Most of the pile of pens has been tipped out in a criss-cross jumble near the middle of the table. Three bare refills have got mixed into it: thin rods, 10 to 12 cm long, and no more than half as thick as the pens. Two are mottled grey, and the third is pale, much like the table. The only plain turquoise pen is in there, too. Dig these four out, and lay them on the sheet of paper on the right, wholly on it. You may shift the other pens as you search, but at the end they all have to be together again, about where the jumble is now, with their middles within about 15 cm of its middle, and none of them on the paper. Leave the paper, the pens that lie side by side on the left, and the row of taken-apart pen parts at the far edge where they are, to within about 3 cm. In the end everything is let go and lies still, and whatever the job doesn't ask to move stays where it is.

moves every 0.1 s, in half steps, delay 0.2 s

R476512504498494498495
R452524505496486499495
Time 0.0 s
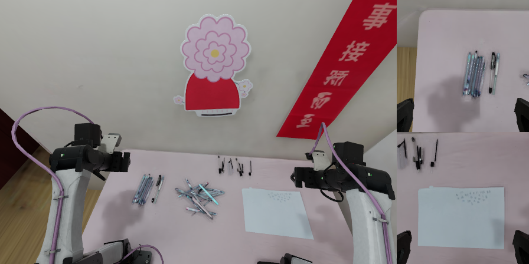C549 R602651322501590544600502493090 L424648337502588548600500496090

R428536507491480497489
R424534505493480495492
R426532507495482495500
R454520505497490496500
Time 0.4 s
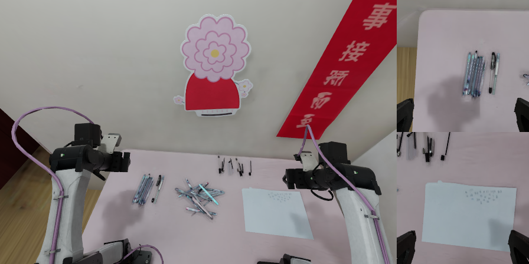C549 R591656323497592539600502505078 L424648337502588548600500496090

R455520507497492496491
R447524510497488494491
R429538511493482493495
R447532508493488495500
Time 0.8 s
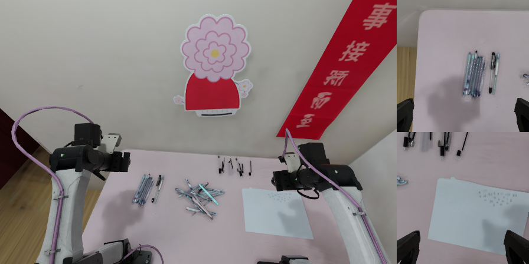C549 R580660324494593537599500516070 L424648337502588548600500496090

R451532509493490495492
R447532510493488495492
R431540510493482495495
R447534508493486495500
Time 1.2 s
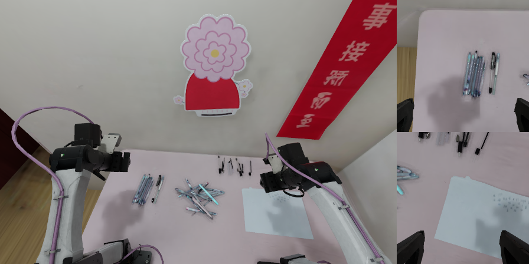C549 R569665325493594532597499526062 L424648337502588548600500496090

R449532508493488495491
R445532510493486495491
R429538511493482495495
R445528510495486497500
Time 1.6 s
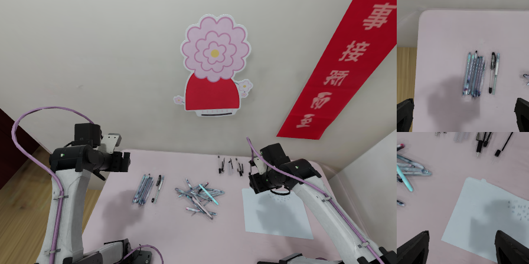C549 R559671326491596527593498536053 L424648337502588548600500496090

R445526512495488497492
R441524513495486497492
R425530513493480495495
R441520513497484496500
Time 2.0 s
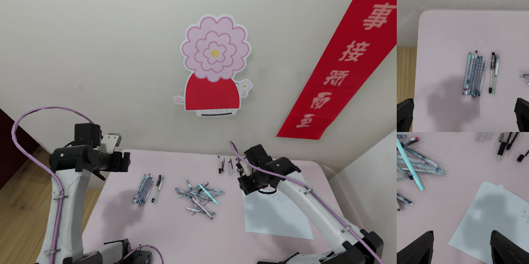C549 R550678327491597521590498544046 L424648337502588548600500496090

R441518513498484498491
R437518513498484498491
R421524516495478497495
R437522512495482497500
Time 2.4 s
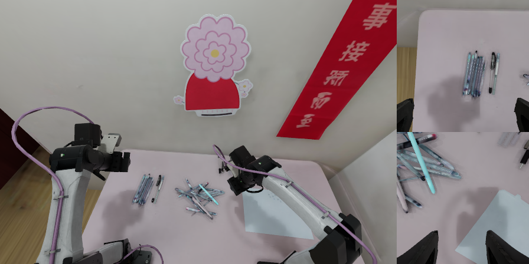C549 R541682328491598518586498551037 L424648337502588548600500496090

R441522509495482497492
R442518507496482499492
R436518508494480499495
R442520505493482497500
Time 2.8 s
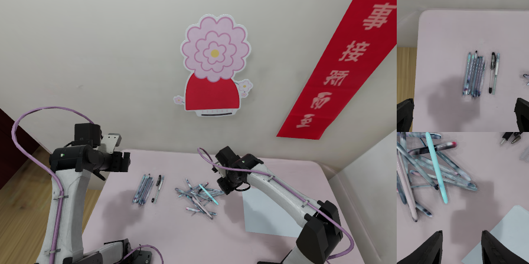C549 R531687330491598515581498558030 L424648337502588548600500496090

R460516502494486499500
R469512499494488499495
R473508498496488499495
R471506498496488499500
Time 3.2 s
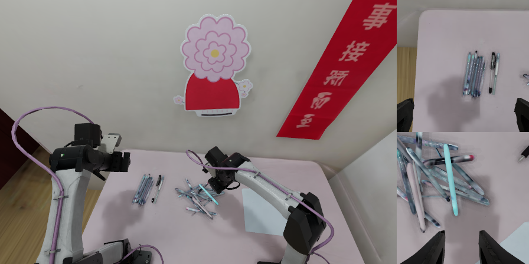C549 R524690332491599513577499564026 L424648337502588548600500496090

R473508496494488499500
R475508496494490499500
R479508495493490497500
R479508493493490497500
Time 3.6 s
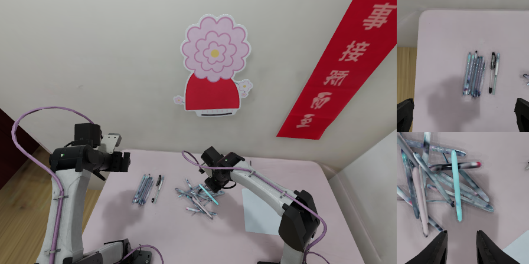C549 R520691333491599512575499567025 L424648337502588548600500496090

R480508491493492497500
R488506490493494497500
R495502491493494497500
R497500490494496499500
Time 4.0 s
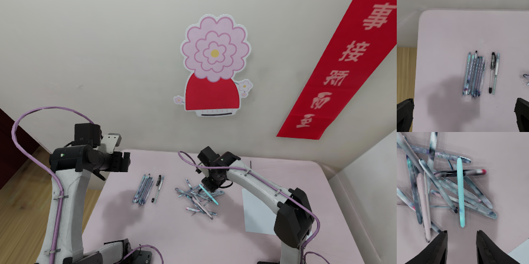C549 R518692333491599512573499568025 L424648337502588548600500496090

R497500490494496499500
R499502490494496499500
R499502490495496497500
R499502490495496497500
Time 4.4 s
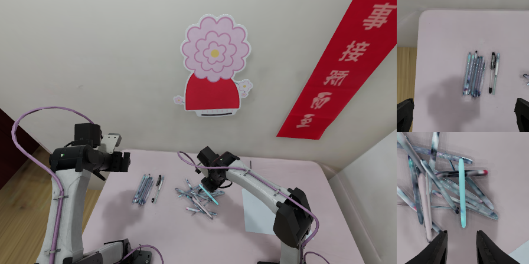C549 R518692333490599511573499568025 L424648337502588548600500496090

R499502492495496497500
R499502492495496497500
R499502492495496497500
R499502492495496497500
R499502492495496497500
R499502492495496497500
R499502492
R501500494
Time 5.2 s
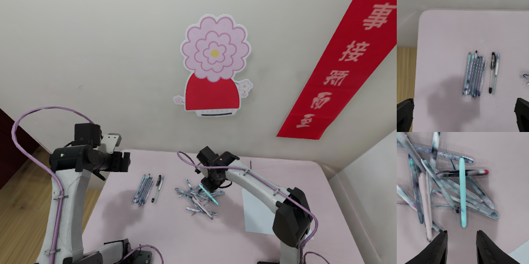C549 R517692333491599510572499569025 L424648337502588548600500496090

R501500496
hold
hold
hold
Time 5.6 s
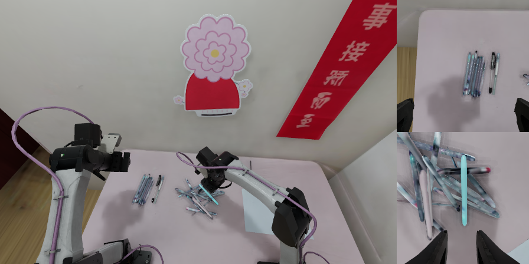C549 R517693332492599509572499570025 L424648337502588548600500496090

R495522507493498495500
R490544516488498490500
R487570522483498484500
R493584519479498483500
R501578510484500486500
R507566503491500493500
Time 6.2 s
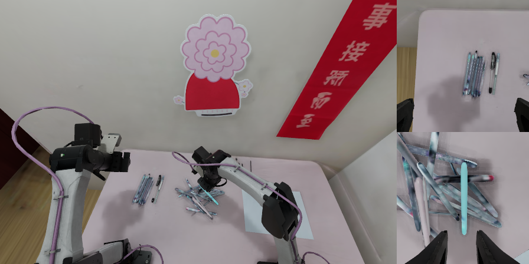C549 R514704336499600502571500571025 L424648337502588548600500496090

R508538499
R506530499
R504532501
R506538499
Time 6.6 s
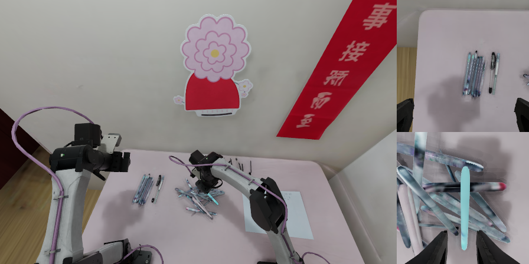C549 R514710336501600499570500571025 L424648337502588548600500496090

R506540499
R506542499
R506538499
R506534499
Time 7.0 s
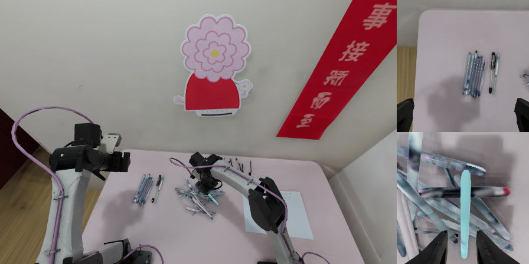C549 R514714336500600500570500571025 L424648337502588548600500496090

R506532499
R508530499
R508532497
R509532495
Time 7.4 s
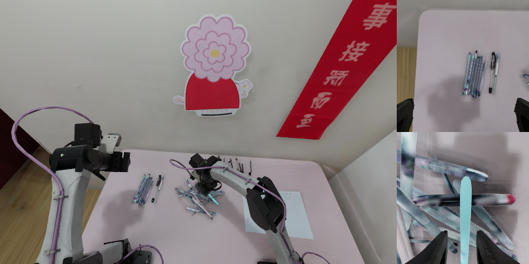C549 R514716336500600500570500571025 L424648337502588548600500496090

R509528495
R509522495
R510518497
R510516497
